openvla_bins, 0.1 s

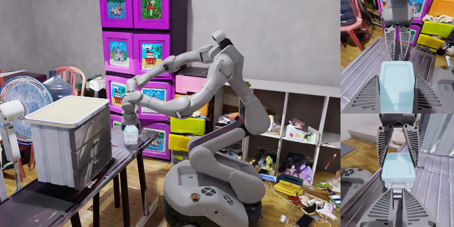R -259 94 2076, 7 90 -43, -100 4 -8, 23. L -253 100 1987, -6 50 86, 100 -3 9, 95. Base. Camera 862, 0 -94 -34

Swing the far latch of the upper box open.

128 128 128 128 128 128 49 128 128 128 128 128 128 184 128 128 128
